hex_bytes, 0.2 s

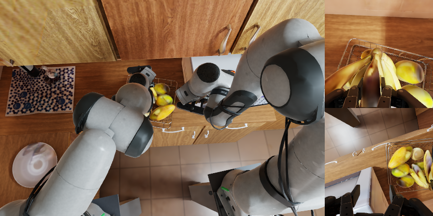R 131 943 386, -4 99 14, -96 -8 27, 61. L -112 1119 538, -3 92 39, 99 -1 10, 35. Camera 1306, 0 94 34, 100 0 0

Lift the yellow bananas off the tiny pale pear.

8008008008008008005267F17FC7FE8008008009B3
